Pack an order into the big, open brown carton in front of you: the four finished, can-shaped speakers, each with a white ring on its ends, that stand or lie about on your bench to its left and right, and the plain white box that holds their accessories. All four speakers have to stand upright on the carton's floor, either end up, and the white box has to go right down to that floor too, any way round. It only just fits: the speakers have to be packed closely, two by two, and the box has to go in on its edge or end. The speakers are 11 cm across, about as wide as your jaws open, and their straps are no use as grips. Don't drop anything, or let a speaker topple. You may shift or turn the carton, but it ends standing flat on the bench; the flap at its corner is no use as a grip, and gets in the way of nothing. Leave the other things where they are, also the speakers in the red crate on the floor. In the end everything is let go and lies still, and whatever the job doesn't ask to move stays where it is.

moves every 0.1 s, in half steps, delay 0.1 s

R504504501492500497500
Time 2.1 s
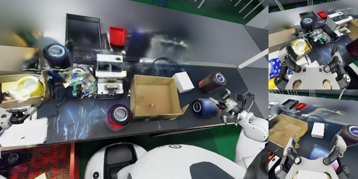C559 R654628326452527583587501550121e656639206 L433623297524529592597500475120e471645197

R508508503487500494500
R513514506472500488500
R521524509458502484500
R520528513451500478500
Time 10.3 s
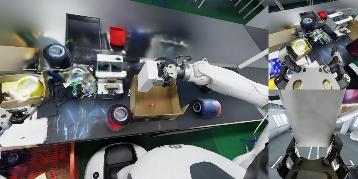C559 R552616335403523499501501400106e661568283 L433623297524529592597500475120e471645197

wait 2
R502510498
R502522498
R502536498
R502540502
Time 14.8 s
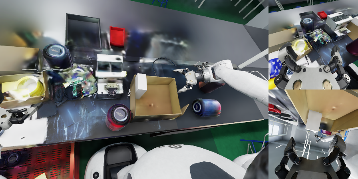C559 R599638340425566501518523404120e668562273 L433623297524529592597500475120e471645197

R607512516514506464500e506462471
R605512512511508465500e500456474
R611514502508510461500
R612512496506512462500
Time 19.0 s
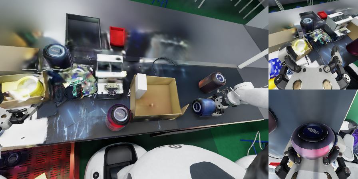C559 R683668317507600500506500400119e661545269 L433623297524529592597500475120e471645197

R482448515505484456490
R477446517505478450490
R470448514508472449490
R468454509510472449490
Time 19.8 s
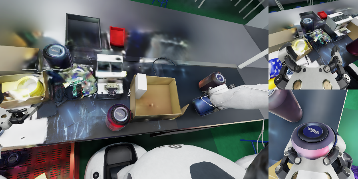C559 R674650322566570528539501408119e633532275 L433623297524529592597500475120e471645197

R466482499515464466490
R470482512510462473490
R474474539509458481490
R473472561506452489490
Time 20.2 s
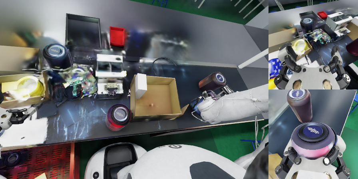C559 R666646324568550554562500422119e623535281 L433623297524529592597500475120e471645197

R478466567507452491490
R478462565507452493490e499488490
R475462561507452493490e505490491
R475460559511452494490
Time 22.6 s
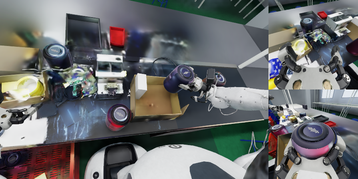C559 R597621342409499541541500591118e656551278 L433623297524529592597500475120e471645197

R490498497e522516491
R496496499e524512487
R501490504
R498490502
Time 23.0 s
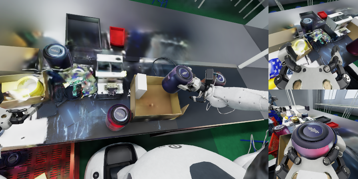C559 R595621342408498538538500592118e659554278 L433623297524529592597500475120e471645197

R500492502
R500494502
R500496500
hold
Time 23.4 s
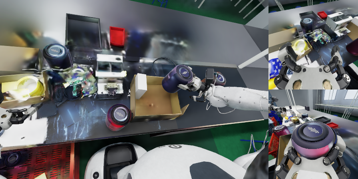C559 R595621342408497538538500592118e659554278 L433623297524529592597500475120e471645197

hold
hold
hold
R500504500499500496490
R502510500497500491490
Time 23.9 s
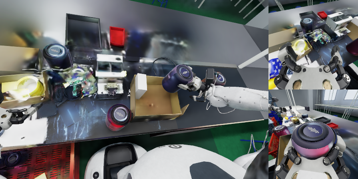C559 R595620342408497538538499592118e660554277 L433623297524529592597500475120e471645197

R502524500497500493490e519514493
R502536500e527532496
R502542502
R500546502
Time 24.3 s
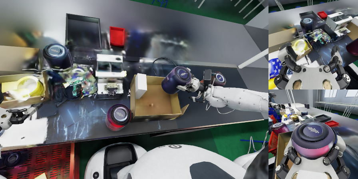C559 R595625342408501538538499592118e662557277 L433623297524529592597500475120e471645197

R500556498
R500568498e515558508
R500570498e517562507
R504564503
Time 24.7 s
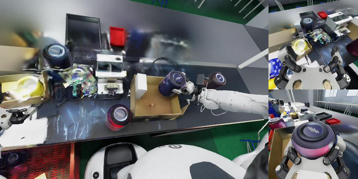C559 R595637342407501538538499593118e663566280 L433623297524529592597500475120e471645197

R505550507
R507540507
R507526509e509528497
R505522507e511524494
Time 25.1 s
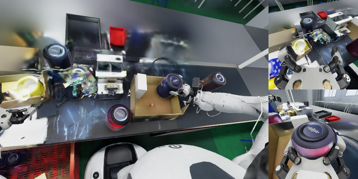C559 R596645343408501538538499592118e663574283 L433623297524529592597500475120e471645197

R507516507
R502514500
R500508500
R498504500
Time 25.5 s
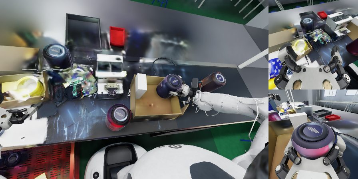C559 R598648344408501539539499592118e664578282 L433623297524529592597500475120e471645197

R496502499
R496502499
R496502499
R496502499
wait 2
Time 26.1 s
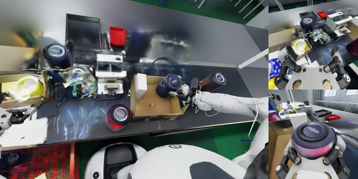C559 R597648344408500538538499592118e663578282 L433623297524529592597500475120e471645197

hold
R500502500498500498514
hold
hold
hold
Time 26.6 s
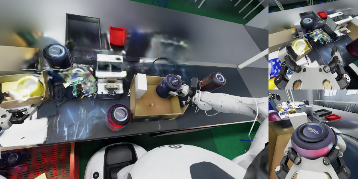C559 R597648345408501538538499592120e664578282 L433623297524529592597500475120e471645197

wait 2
R513494494
R524486489
R534458489502500502500
R536432487e552468439
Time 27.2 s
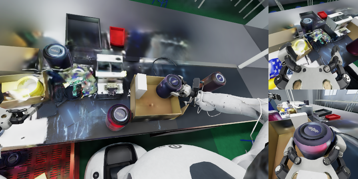C559 R600646343407502538538500593120e666575279 L433623297524529592597500475120e471645197

R533418495502504498500e556460425
R528412502500508498500
R537436508497512491500
R555464514494518485500
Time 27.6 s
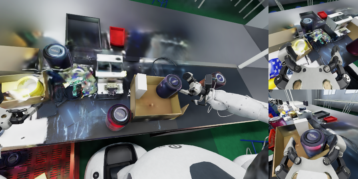C559 R607632342409505541541500591120e674567267 L433623297524529592597500475120e471645197

R574488517489524478500
R586498521488528474500e508452449
R592502520484528473500e496446459
R592500522484530473500
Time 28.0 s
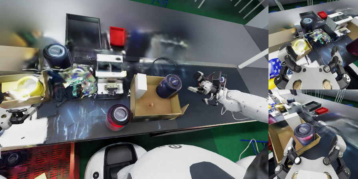C559 R623631346420524555557501582120e676557258 L433623297524529592597500475120e471645197

R592504520482530473500
R592506518478528474500
R594508518475528476500
R596506522477530476500e476464498
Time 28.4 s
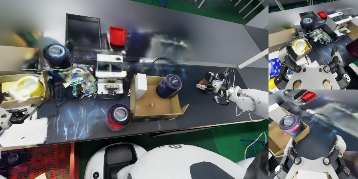C559 R642632350440546565574501568120e671546255 L433623297524529592597500475120e471645197

R594508520475530478500e477474503
R592504520475528480500
R594506520472528482500
R594510520470530483500
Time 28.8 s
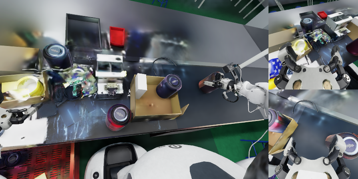C559 R661634354463566565587501549120e665540258 L433623297524529592597500475120e471645197

R594510520470528483500
R592510522470528485500e488518539
R586510519472526488500e499528536
R578508520475524492500
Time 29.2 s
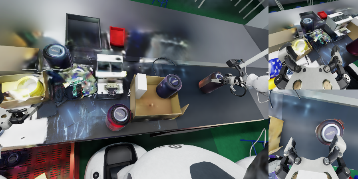C559 R681636358484583554596500529120e660541265 L433623297524529592597500475120e471645197

R564508516479520495500
R553508514484516496500
R535506509488510496500
R523506506492506499500
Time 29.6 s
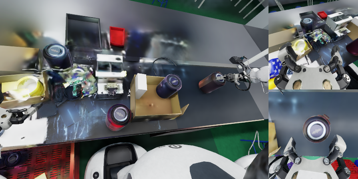C559 R693637360493590543599500516120e660547272 L433623297524529592597500475120e471645197

R512504502
R506504499
hold
hold
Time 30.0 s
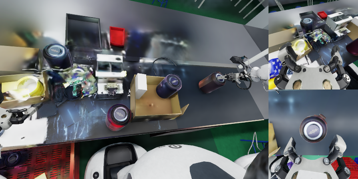C559 R695637361494591541599500514120e660549274 L433623297524529592597500475120e471645197

hold
R499516504
R497526508
R496534514
R497536518
R498536514
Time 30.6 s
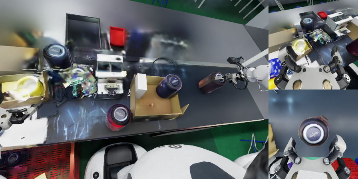C559 R694642363494591541599500514120e660552276 L433623297524529592597500475120e471645197

R501532508
R502518502
R500508500
hold
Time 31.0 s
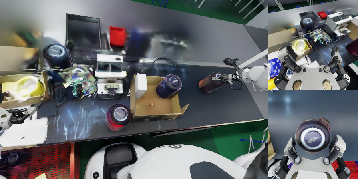C559 R694647365494591540599500514120e659556279 L433623297524529592597500475120e471645197

hold
R500500500500500500460
R500500500500500500460
R500500500500500500460
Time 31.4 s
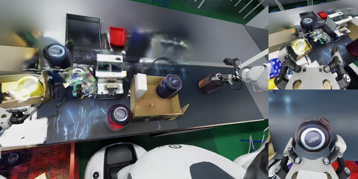C559 R694647365494591540599500514120e659556279 L433623297524529592597500475120e471645197

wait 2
R492488499
R484474498
R458448494500494500490
R436428495502492500490
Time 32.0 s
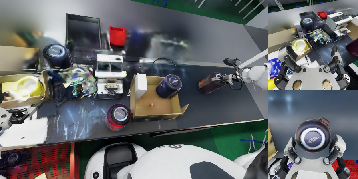C559 R692645363494592539599501514120e659553277 L433623297524529592597500475120e471645197

R413414487502490498490
R402410477500488498490
R395410472502486498490e477422436
R398412469504486499490e482432429
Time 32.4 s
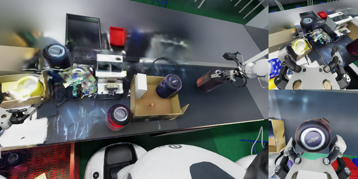C559 R674631358492592538598500521120e653538269 L433623297524529592597500475120e471645197

R394414462504484501490
R399412461506484501490
R402418453506482501490
R402420451506482499490
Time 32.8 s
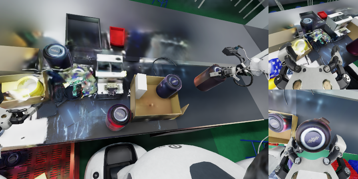C559 R653615350487592538595500532120e648526256 L433623297524529592597500475120e471645197

R401428447504480499490e487468421
R399434443504478501490e495478422
R394456438504478503490
R392476435502476500490
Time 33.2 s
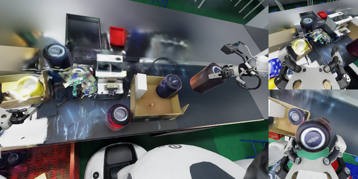C559 R633604338481591536589500545120e645519241 L433623297524529592597500475120e471645197

R392488435502476498490
R392490439502476498490e494494457
R397492442502478498490e501498468
R403494447502478500490
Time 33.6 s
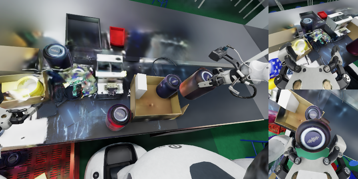C559 R611602325476591533581500559120e642517232 L433623297524529592597500475120e471645197

R421496458502482500490
R436496466500488498490
R459496478500492498490
R474498486502494500490e503500496
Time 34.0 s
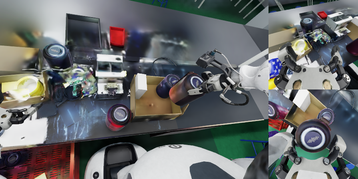C559 R596602316472591529573500568120e640516229 L433623297524529592597500475120e471645197

R488496496e508502499
R494494501
R499496504
R499496504
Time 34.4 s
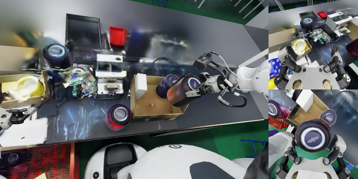C559 R593602315472591529572500569120e640516229 L433623297524529592597500475120e471645197

R500496502
R500496502
R500496502
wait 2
R500510498498500498490
R503524496
R503538494
R503546494
R503548494
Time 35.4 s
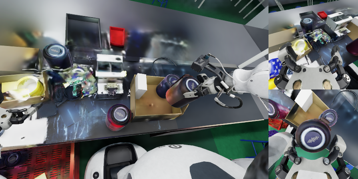C559 R593606315472591530572499569120e640516231 L433623297524529592597500475120e471645197

R503546494
R503546496
R501546496e509506534
R501546494496500499490e511508534
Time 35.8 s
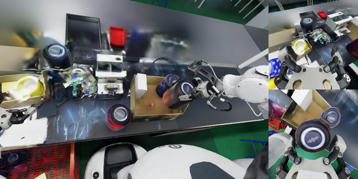C559 R593615315473591530572499569120e640516236 L433623297524529592597500475120e471645197

R499546494
R501548494
R501550492
R501560492
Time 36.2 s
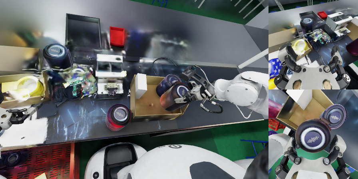C559 R593624315472591530572500569120e641518242 L433623297524529592597500475120e471645197

R503572492494500499490
R503574490
R503570492496500499490e507524560
R509554491e514522541
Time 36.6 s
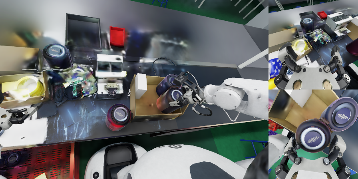C559 R593636315472592529572500569120e640520252 L433623297524529592597500475120e471645197

R512542488498500502490
R514530490
R514524488
R509518491500500500490
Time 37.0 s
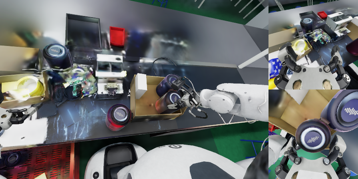C559 R595643314472592529572500569120e642523257 L433623297524529592597500475120e471645197

R505516495
R501510494
R501506494
R501504496
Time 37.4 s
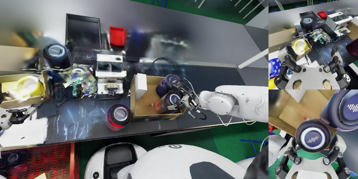C559 R596645314472591529572500569120e642524258 L433623297524529592597500475120e471645197

R501504496
R501504496
hold
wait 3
R500500500500500498514
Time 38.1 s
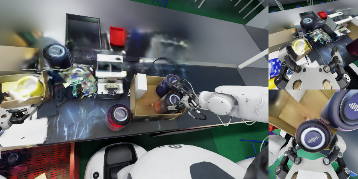C559 R596646313472591529572500569120e642524259 L433623297524529592597500475120e471645197

hold
hold
hold
hold
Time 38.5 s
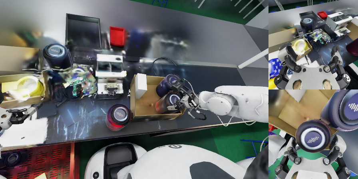C559 R596646313472592529572500569120e642524258 L433623297524529592597500475120e471645197

R505486497 L500502512496500501500
R507472493 L500506524491502503500
R517446492 L503510551485504504500e443476504
R527428492 L503514573479504505500e420464510
R554438504 L509522590470508510500
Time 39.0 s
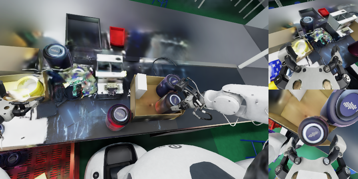C559 R599638311473592528572500570120e644522251 L433625305524537590597500474120e464641199

R577456511e552510435 L509522604468510511500
R609470518e563524443 L508520612468510511500e394422575
R624476523 L505520614466508511500e397404582
R636480522 L502526607464508513500
